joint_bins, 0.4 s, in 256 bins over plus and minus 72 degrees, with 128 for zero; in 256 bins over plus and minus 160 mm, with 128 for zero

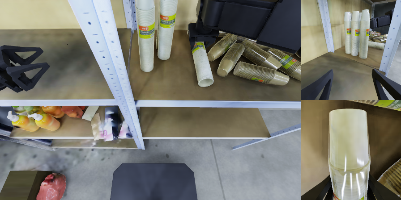R joints -76 23 91 -66 -86 -47 74, 690 -175 24, 9 -8 -99, -4 -100 7, 45. L joints -2 -61 0 91 58 -54 4, 497 326 144, 57 -82 1, -82 -57 0, 68. Torso joints 12. Base. Camera 217 23 406, 49 0 -87, 0 -100 0

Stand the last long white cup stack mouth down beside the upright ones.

123 135 124 105 131 116 120 101 128 128 128 128 128 128 128 174 128 128 128 128
